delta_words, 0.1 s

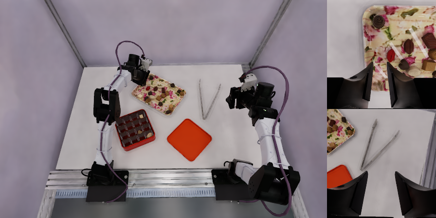R 327 746 491, -23 51 83, 96 0 27, 61. L -145 906 716, 31 81 50, 84 1 -54, 31. Camera 966, -2 87 50, 100 2 0

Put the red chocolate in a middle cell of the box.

R tipaway 0 close 1 L right 23 down 9 near 5 tipnear 1 cw 6 close 1
